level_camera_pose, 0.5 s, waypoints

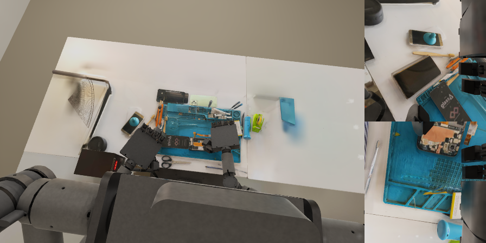R 190 997 185, 18 94 -28, -69 -8 -72, 71, tips -107 -35 153, -138 -107 148, -121 -132 147, -51 -80 42, -35 -101 41. L -152 885 144, -25 96 10, -10 -13 99, 76, tips -107 43 150, -142 125 146, -117 143 148, -47 84 40, -29 104 40. Camera 1035, 0 96 30, 100 0 0
R547749296518594472431492428071t500500500i500500500m500500500r500500500l500500500 L462721286475596510490487599076t500500500i500500500m500500500r500500500l500500500

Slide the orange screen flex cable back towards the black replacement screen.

R544750298519594473432492427070t501500500l500500499 L462721286475596510490487599075
